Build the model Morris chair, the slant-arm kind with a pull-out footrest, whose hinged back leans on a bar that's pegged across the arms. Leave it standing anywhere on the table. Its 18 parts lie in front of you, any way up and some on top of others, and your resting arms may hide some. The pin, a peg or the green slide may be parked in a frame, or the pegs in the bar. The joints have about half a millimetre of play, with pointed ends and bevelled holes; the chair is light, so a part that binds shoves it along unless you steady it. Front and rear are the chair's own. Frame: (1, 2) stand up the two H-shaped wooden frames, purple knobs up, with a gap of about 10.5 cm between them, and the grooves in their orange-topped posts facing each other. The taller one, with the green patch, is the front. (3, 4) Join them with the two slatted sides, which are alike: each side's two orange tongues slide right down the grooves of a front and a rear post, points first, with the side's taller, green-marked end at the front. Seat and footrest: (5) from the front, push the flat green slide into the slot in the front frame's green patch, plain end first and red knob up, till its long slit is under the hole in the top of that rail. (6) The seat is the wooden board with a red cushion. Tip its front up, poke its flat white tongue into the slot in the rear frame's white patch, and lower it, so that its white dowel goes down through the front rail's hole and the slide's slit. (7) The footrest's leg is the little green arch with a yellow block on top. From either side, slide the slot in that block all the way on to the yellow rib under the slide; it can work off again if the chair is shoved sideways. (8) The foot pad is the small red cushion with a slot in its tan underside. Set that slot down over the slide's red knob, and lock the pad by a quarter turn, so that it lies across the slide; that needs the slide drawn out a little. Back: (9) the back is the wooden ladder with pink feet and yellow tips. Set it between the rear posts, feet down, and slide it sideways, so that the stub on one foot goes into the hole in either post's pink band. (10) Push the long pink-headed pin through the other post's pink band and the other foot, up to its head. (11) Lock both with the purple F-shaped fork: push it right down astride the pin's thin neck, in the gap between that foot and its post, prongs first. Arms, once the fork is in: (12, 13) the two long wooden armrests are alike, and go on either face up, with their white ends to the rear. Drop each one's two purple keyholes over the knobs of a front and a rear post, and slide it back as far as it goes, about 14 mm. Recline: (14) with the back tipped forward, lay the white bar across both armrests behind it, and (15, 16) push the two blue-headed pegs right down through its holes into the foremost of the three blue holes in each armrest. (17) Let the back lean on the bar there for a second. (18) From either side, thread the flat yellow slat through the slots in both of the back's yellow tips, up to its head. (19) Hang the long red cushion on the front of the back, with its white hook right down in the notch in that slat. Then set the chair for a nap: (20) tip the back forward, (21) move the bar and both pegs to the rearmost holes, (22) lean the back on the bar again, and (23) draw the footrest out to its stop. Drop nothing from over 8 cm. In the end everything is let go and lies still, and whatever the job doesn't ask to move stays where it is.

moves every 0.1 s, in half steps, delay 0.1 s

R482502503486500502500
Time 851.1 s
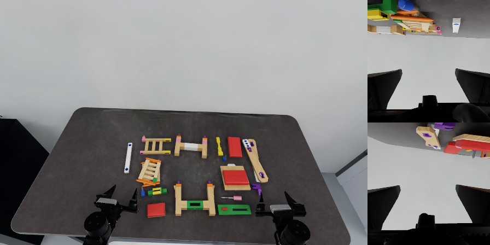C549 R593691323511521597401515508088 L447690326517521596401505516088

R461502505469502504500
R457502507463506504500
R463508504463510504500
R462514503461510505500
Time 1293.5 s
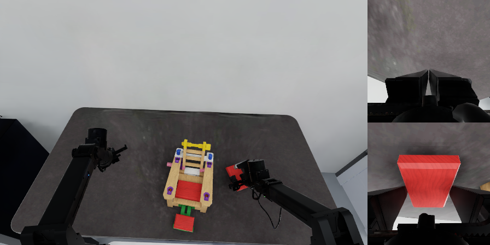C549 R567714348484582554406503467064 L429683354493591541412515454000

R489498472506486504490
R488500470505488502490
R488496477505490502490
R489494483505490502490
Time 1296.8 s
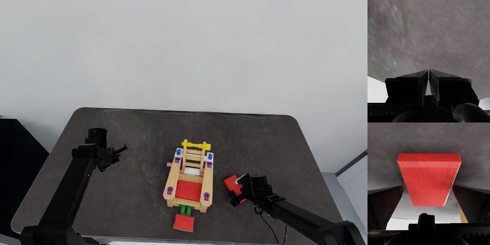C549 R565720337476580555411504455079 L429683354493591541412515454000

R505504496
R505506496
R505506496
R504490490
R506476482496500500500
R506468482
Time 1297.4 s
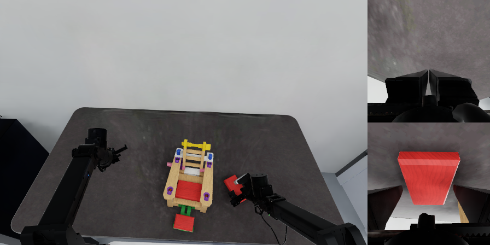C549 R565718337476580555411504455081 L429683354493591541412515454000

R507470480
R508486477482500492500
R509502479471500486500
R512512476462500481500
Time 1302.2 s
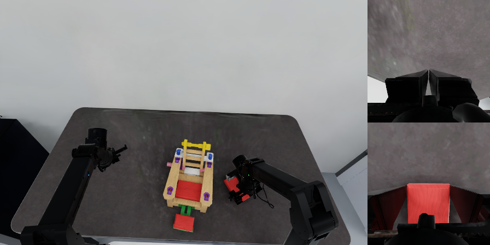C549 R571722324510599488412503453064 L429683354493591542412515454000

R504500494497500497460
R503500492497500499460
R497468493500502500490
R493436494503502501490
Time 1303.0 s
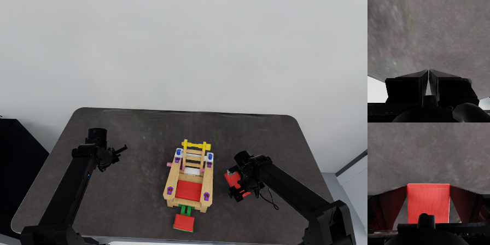C549 R566705323506600501409506458064 L429683354493591542412515454000

R461434490533524502490
R460440497534526503490
R455446507535526505490
R452448520538526504490
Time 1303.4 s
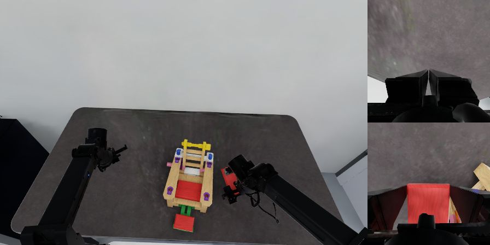C549 R557693321504598521405510470064 L429683354493591542412515454000

R447454528538526504490
R445458535538528504490
R466472529527522502490
R466478533527520502490
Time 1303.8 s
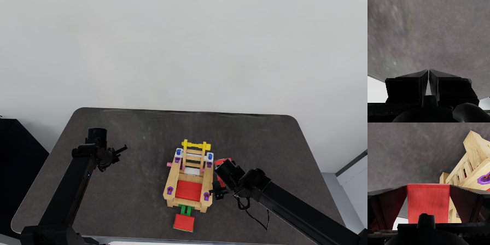C549 R546685325505591540402512485064 L429683354493591542412515454000

R456476542529520503490
R458478539528516504490
R456480542528518504490
R453482549530520501490
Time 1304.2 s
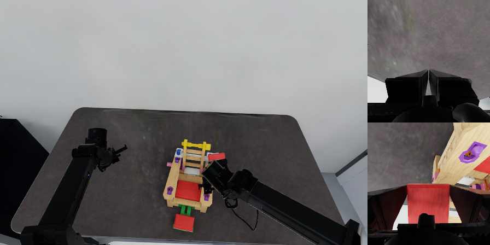C549 R538683331506585552401511495064 L429683354493591542412515454000

R453484549529518503490
R453486549529518503490
R450488553529518503490
R454492551529518501490
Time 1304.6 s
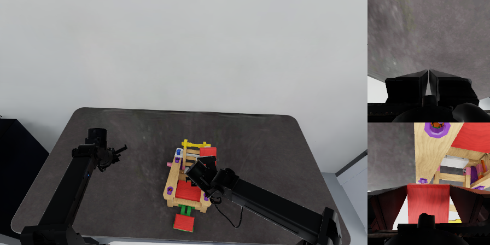C549 R527682339510577564401509505064 L429683354493591542412515454000

R471492536522514502490
R480496530518512501490
R482500529517510499490
R482502529517510499490
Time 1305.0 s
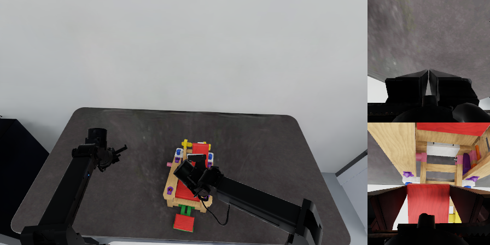C549 R520682345512570570401506511064 L429683354493591542412515454000

R486500525515510500490
R489496522513508501490
R492496518511508500490
R493496516510508498490
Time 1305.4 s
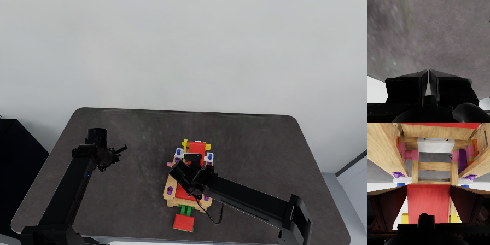C549 R517684349514566574401504515064 L429683354493591542412515454000

R495498515510506498490
R495498515510506498490
R495498515510506498490
R500496511509506496490
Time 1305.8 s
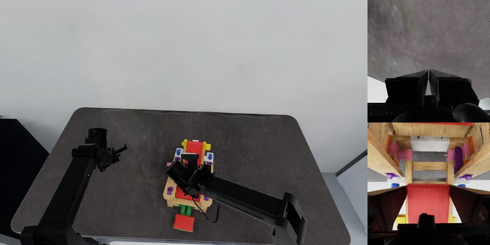C549 R514685351515564575401504516064 L429683354493591542412515454000

R505492507507506497490
R507490506507504497490
R507492506506504498490
R507494506506504498490
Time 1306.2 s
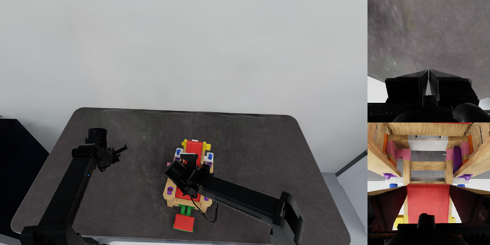C549 R514685351515563576402503517064 L429683354493591542412515454000

R506494504506504498490
R506492504506504498490
R508494503505504496490
R508494503505504496490
R509494505505504496490
R509494505505504496490
R508494503505504496490
R508494503505504496490
R509494505505504496490
R509494505506504498490
R508494503506504498490
R506492504505504496490
R506490504505504496490
R508492503506504498490
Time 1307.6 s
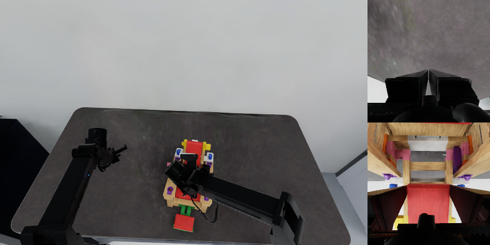C549 R514685351515563576402503517064 L429683354493591542412515454000

R508496503505504496490
R509494505505504496490
R509492505506504498490
R509494505506504498490
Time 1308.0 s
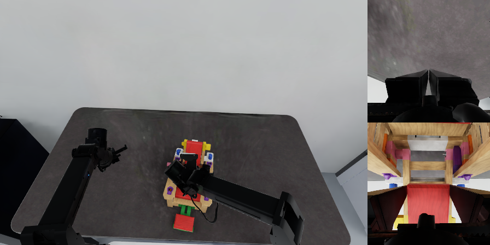C549 R514685351515563576402503517064 L429683354493591542412515454000

R508494503505504496490
R506492504505504496490
R508492503506504498490
R508492503506504498490
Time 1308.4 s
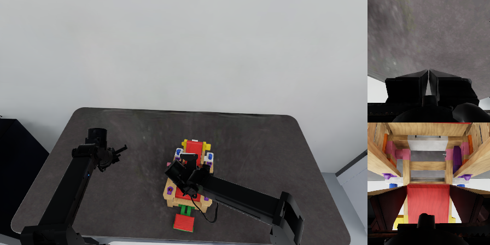C549 R514685351515563576402503517064 L429683354493591542412515454000

R508492503506504498490
R507490506506504498490
R507490506506504498490
R510494509507504495490
R512496514508504493490
R514496518511504491490
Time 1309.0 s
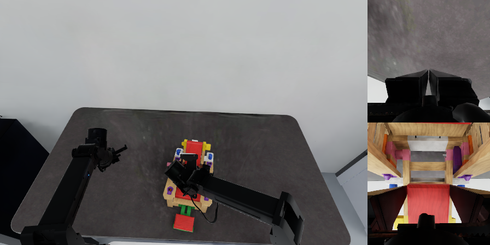C549 R514686351515563576402503517064 L429683354493591542412515454000

R512498513510504492490
R510496509507504495490
R507492506506504498490
R507492506506504498490
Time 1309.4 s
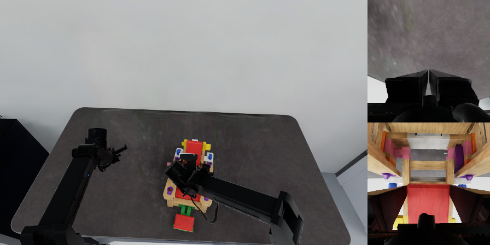C549 R514686353516561578402504517064 L429683354493591542412515454000

R507494506506504498490
R507494506506504498490
R509494505505504496490
R508494503505504496490
R508494503505504496490
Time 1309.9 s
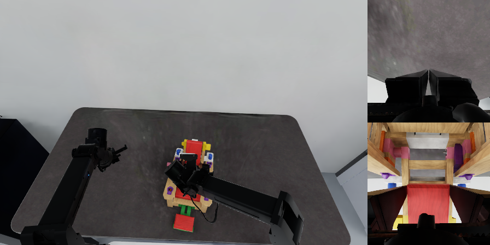C549 R514686353516561578402503517064 L429683354493591542412515454000

R509494505505504496490
R509494505505504496490
R508494503505504496490
R508494503505504496490
R509494505505504496490
R509494505505504496490
R508494503505504496490
R508494503505504496490
R509494505505504496490
R509494505505504496490
R508494503505504496490
R508494503505504496490
R509494505505504496490
R509494505505504496490
R508494503505504496490
R508494503505504496490
R509494505505504496490
R509494505505504496490
R508494503505504496490
R509498507504502494490
R513504510502502495490
R512506513
R508508514
R505508513
R505510507
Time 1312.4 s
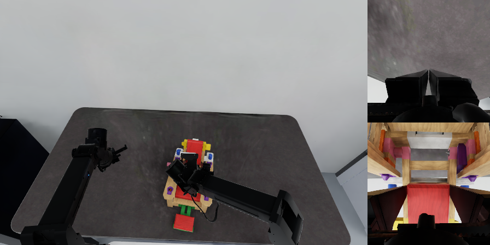C549 R515687354517561578402504518064 L429683354493591542412515454000

R505512502504504498490
R504510500
R504508500505504496490
R506508498505504496490
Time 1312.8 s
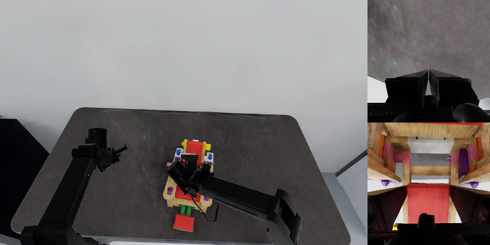C549 R515690355517561578402504518064 L429683354493591542412515454000

R508506499505504496490
R506506500506504498490
R506506500506504498490
R506506500506506498490
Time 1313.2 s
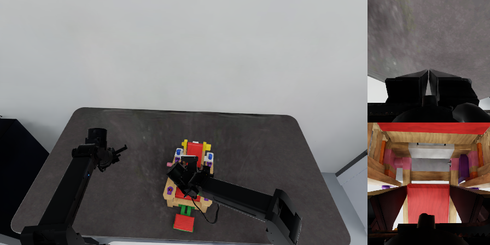C549 R515692354517561578402505518064 L429683354493591542412515454000

R506508498505506496490
R507512497505504496490
R507514495
R508520493
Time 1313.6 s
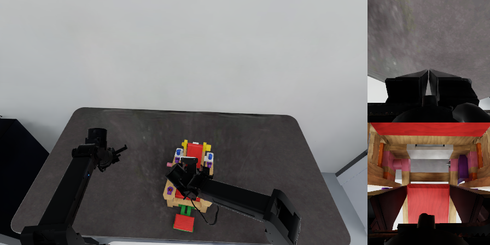C549 R515692354518558579402503520064 L429683354493591542412515454000

R509522490
R507524491496502495490
R500500500500500500490
hold
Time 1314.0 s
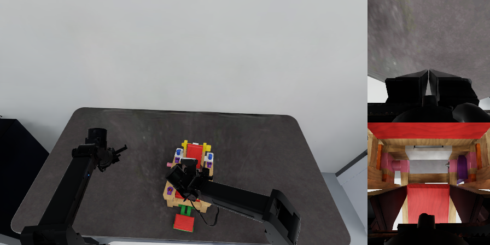C549 R515692354518557581402502520064 L429683354493591542412515454000

R501504497
R501504497
R501504497499500498514
R502504499499500498514
R502504499499500498512
R503506497
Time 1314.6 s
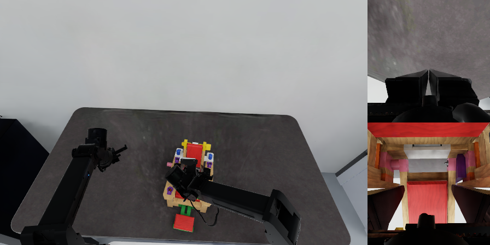C549 R514692354517556581402501520075 L429683354493591542412515454000

R503508497
R503508497
R503508497
R504494490
R505480481496500495500
R505470476
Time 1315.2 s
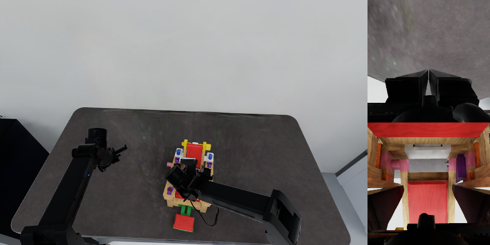C549 R514691353517557580402502519077 L429683354493591542412515454000

R504464479
R500436489503492503500
R495404498507482506500
R487392512509472511500
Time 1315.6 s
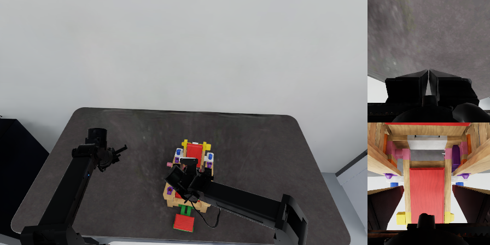C549 R513682349513557581401500515077 L429683354493591542412515454000

R489406522509468511500
R492426527511464511500
R492438529511462511500
R493446531512462513500
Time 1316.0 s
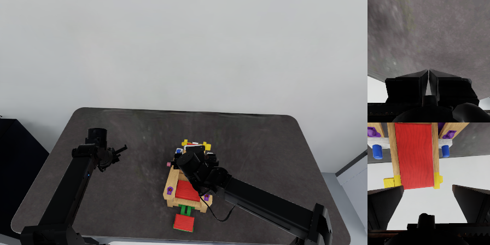C549 R511664353490553584401489495077 L429683354493591542412515454000

R497452529512460513500
R501460528512460514500
R502464527512460514500
R503470523512460514500
